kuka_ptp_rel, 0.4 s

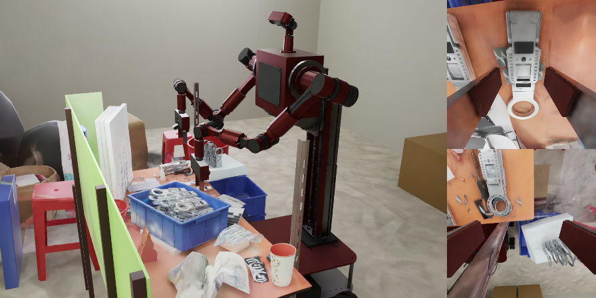R joints 127 -73 -84 -99 13 138 -6, 394 -433 166, 0 -2 -100, 0 -100 2, 92. L joints -112 -128 144 -47 0 88 117, 402 -93 26, -2 -6 -100, -2 100 -6, 53. Camera 940 1741 917, -32 -88 -34, -94 34 0

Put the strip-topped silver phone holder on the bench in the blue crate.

L: PTP_REL {A1 0.08, A2 0.22, A3 -0.07, A4 1.47, A5 -0.03, A6 -1.64, A7 0.17}
L: GRIP(53.6)
